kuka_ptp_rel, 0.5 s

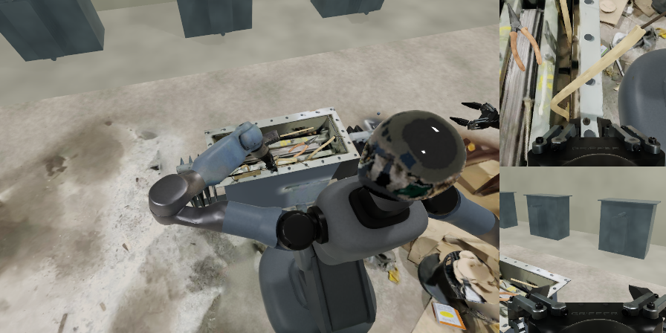R joints -116 38 120 89 50 -28 -81, 301 -569 915, 83 48 -29, 50 -86 2, 103. L joints 134 25 -100 -119 -46 40 51, 358 118 668, -1 -42 -91, -100 1 1, 22. Camera -167 377 1638, 50 -13 -86, -25 -97 0

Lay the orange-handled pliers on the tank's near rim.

L: PTP_REL {A1 -10.46, A2 9.32, A3 6.83, A4 10.78, A5 -7.31, A6 2.00, A7 1.69}
L: GRIP(33.3)
